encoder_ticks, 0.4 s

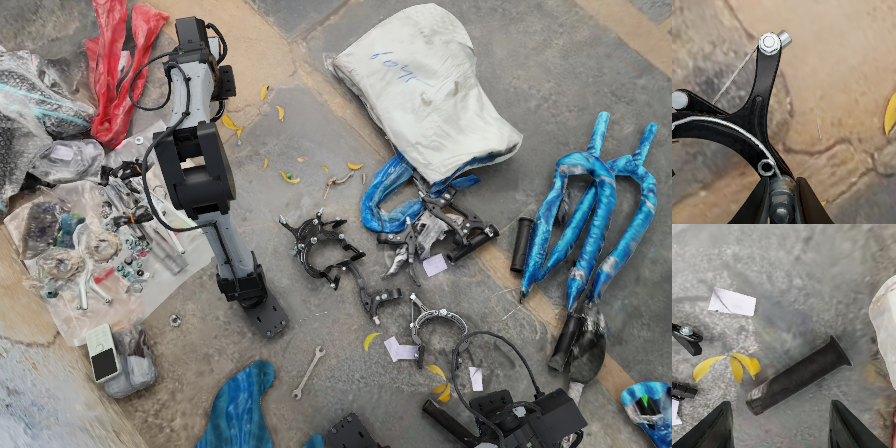R joints -9 73 63 -70 2 11, 231 -253 157, 16 -5 -99, -34 -94 0, 47. L joints 65 113 89 -44 1 3, 195 630 97, 17 33 -93, 88 -47 0, 14. Camera 67 -7 1068, 16 22 -96, 81 -59 0
1945,2880,2762,1247,2066,2170,47,2790,3336,3058,1550,2059,2082,14

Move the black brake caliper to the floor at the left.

1945,2880,2762,1247,2066,2170,48,2791,3363,3012,1632,2038,2019,0
